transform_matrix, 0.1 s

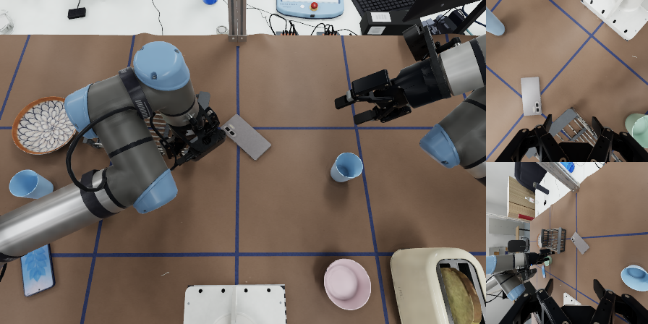R 473 -238 305, 0 71 -71, -1 -71 -71, 87. L 470 99 151, 0 0 -100, -62 79 0, 88. Camera 188 -17 791, 35 -1 -94, -1 -100 1
right matrix: 1.000 -0.012 0.005 0.473 -0.012 -0.706 0.708 -0.238 -0.005 -0.708 -0.706 0.305; gripper: 0.087
left matrix: -0.787 -0.618 -0.004 0.470 -0.618 0.787 -0.002 0.099 0.004 0.001 -1.000 0.151; gripper: 0.088

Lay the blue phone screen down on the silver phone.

right matrix: 1.000 -0.013 0.004 0.473 -0.012 -0.707 0.707 -0.238 -0.006 -0.707 -0.707 0.305; gripper: 0.088
left matrix: -0.823 -0.568 -0.004 0.415 -0.568 0.823 -0.002 0.203 0.004 0.001 -1.000 0.163
